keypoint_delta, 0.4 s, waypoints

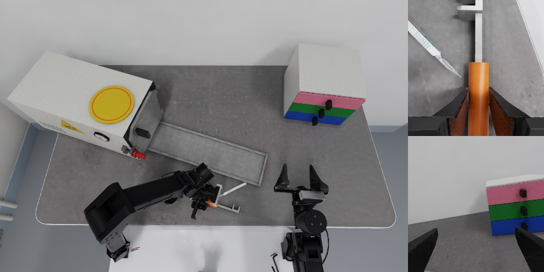R 311 782 248, 3 -7 100, 99 16 -2, 88. L 15 966 170, 39 91 -15, -31 -2 -95, 22. Camera 982, 0 91 42, 100 0 0

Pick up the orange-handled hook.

L500488501506501520492500479
